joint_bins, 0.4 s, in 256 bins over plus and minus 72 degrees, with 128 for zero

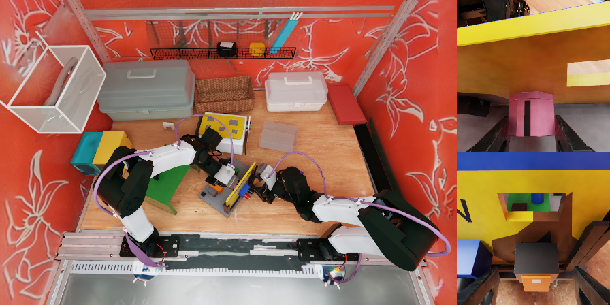R joints 39 76 13 33 -14 -8, 226 -66 52, 50 72 -49, 83 -56 1, 57. L joints -35 100 59 -35 46 88, 210 16 68, -27 -69 -68, -82 53 -21, 33. Camera -117 12 845, 51 3 -86, 2 -100 -2

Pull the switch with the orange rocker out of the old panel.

129 129 129 131 131 130 158 128 128 128 128 128 128 0
